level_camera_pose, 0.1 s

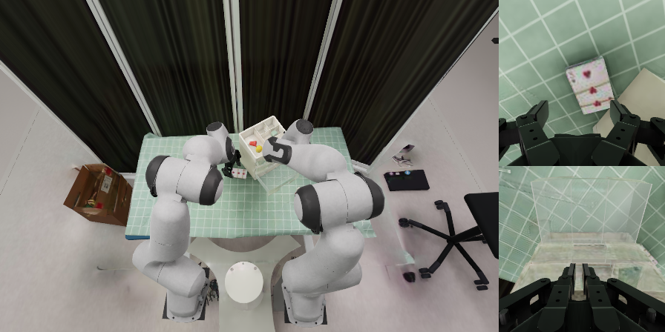R 153 1082 716, -17 95 25, -83 0 -56, 10. L -69 1196 691, 23 97 -10, 45 -2 89, 72. Camera 1265, 0 86 51, 100 0 0
R538771429483595525417500444010 L483799423523597490545498589072

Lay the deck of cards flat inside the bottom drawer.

R538770429483595525417500444010 L483802425527596493530498595072
